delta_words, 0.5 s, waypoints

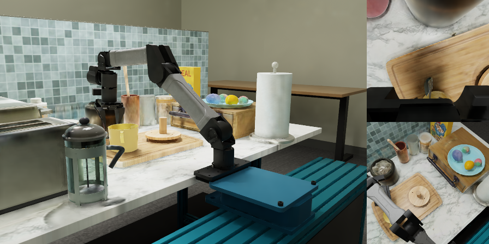R -265 256 1206, -7 99 8, 90 3 43, 44. Camera 347, 0 19 98, 100 0 0

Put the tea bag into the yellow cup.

R left 2 down 43 away 1 tipnear 4 tipright 4 close 1
